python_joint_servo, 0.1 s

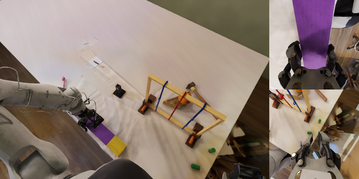R joints 104 -34 -96 -130 28 2 26, 413 -254 212, 61 36 -71, 50 -86 -1, 17. L joints -97 -32 133 -124 58 -35 8, 207 374 22, 1 -34 -94, -100 -3 0, 85. Camera 177 17 868, 38 33 -86, 66 -75 0
right.servo_j([1.812, -0.593, -1.668, -2.267, 0.481, 0.043, 0.454])
right.gripper.move(0.017)
left.servo_j([-1.686, -0.557, 2.320, -2.169, 1.021, -0.603, 0.145])
left.gripper.move(0.085)

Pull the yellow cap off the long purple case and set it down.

left.servo_j([-1.697, -0.576, 2.320, -2.175, 1.014, -0.614, 0.158])
left.gripper.move(0.044)
